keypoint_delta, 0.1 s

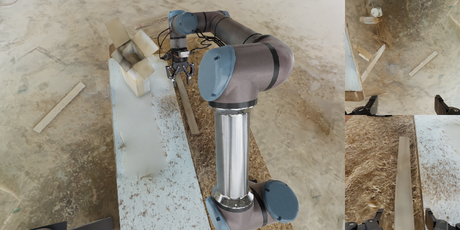R 110 731 538, 15 77 -62, -97 0 -25, 66. L -500 340 205, -9 88 47, -98 1 -21, 87. Camera 773, 8 89 44, 100 -9 0

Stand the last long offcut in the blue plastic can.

R501505495496500498505500501 L500500500496500499504500501
